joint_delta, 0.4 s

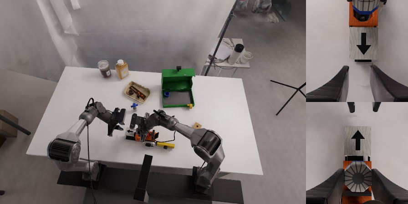R joints 68 104 -71 21 42 -44, 210 62 132, 4 45 -89, 99 -11 -1, 34. L joints -8 82 -49 -33 62 104, 227 168 129, -2 -45 -89, -100 10 -3, 24. Camera -150 -30 1059, 51 2 -86, 6 -100 1

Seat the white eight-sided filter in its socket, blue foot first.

R504516520511466479466 L507507498503517510499
